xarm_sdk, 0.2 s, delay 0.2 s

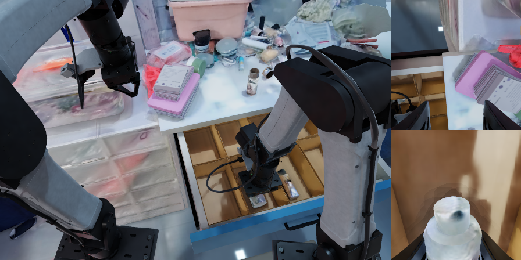R 202 -116 -128, -3 0 -100, 34 -94 -1, 40. L 304 206 192, 15 -2 -99, 94 31 14, 46. Camera -89 2 567, 59 9 -80, 10 -99 -5
right.set_servo_cartesian([201.7, -116.4, -128.4, -179.6, 1.5, 19.9])
right.set_gripper_position(346)
left.set_servo_cartesian([304.0, 205.8, 192.0, 171.8, 3.7, 107.7])
left.set_gripper_position(396)

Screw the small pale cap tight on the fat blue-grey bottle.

right.set_servo_cartesian([200.6, -116.5, -128.6, -179.6, 1.6, 19.9])
right.set_gripper_position(457)
left.set_servo_cartesian([304.0, 205.8, 192.0, 171.8, 3.6, 107.7])
left.set_gripper_position(398)
